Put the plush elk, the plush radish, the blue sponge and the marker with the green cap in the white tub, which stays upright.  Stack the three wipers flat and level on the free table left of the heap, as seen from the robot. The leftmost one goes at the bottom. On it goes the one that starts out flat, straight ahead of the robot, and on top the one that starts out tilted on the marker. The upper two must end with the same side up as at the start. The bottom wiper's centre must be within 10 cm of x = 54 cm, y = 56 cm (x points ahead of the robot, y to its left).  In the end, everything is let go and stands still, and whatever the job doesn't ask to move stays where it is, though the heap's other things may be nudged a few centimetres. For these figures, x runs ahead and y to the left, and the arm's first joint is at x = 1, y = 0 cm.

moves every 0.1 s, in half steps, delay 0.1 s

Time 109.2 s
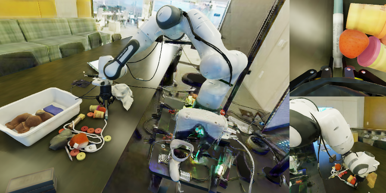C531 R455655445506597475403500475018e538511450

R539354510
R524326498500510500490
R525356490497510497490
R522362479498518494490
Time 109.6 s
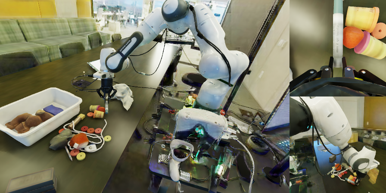C531 R455641448503597477403498477018e543503449

R507394468496532495490
R491412464495544497490
R480434462496552498490
R471450464497556500490
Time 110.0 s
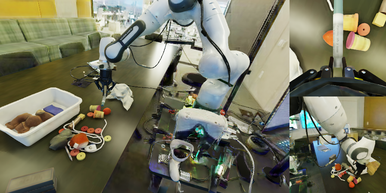C531 R452628446500597477400498493018e546493444

R462464464498558501490
R459472466500558500490
R459478472500558500490
R457480476500560500490
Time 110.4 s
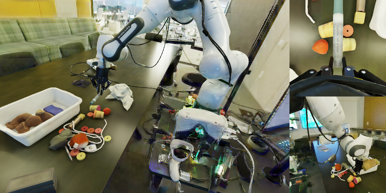C531 R445625441492597478402497521018e544491441

R454480478501560502490
R452478480501560502490
R451478481501560502490
R448478481500560500490
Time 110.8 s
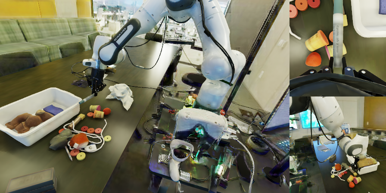C531 R437625438485597483412495548018e539491436

R448478483500560500490
R446480482501560502490
R445482483501560502490
R446482482501560502490
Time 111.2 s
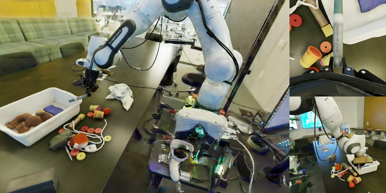C531 R429624434480597489430493571018e534491428

R446482482500560503490
R445484483500560503490
R445488483498560501490
R443492484498560501490
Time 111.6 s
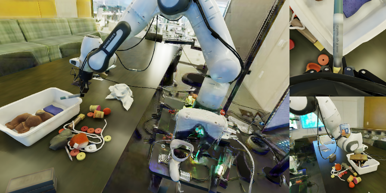C531 R421623431477597498453491588018e529492419

R440496484498560501490
R440500484498562501490
R440506484498562501490
R443508484497562500490
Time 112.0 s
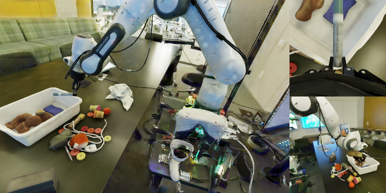C531 R412621428474596506481488597018e524494410

R443510484496560498490
R445512486497562497490
R446520488497562497490
R445528486497562497490
